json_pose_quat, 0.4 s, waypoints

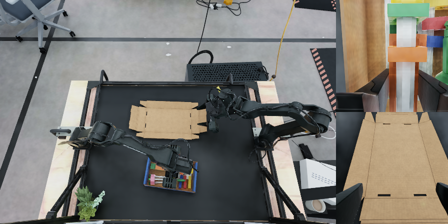R 112 -136 99, 2 82 -58, 100 -2 0, 78. L -136 -10 30, -3 -21 -98, -99 13 0, 26. Camera -294 19 1025, 42 0 -91, 1 -100 0
{"right": {"position": [0.112, -0.136, 0.099], "rotation": [0.323, -0.636, -0.619, -0.328], "gripper": 0.078}, "left": {"position": [-0.136, -0.010, 0.030], "rotation": [0.079, 0.655, -0.749, 0.069], "gripper": 0.026}}

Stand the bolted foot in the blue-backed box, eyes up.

{"right": {"position": [0.112, -0.136, 0.100], "rotation": [0.323, -0.635, -0.619, -0.329], "gripper": 0.080}, "left": {"position": [-0.136, -0.010, 0.025], "rotation": [0.079, 0.655, -0.748, 0.070], "gripper": 0.038}}
